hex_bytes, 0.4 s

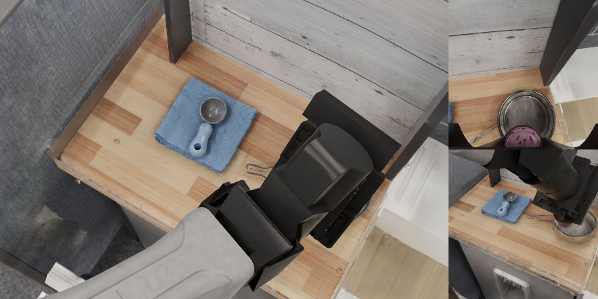R 109 694 210, 45 71 53, 76 0 -65, 48. Camera 766, 0 93 36, 100 0 0

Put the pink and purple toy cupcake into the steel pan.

7FE7FA7FE7F87F080B892
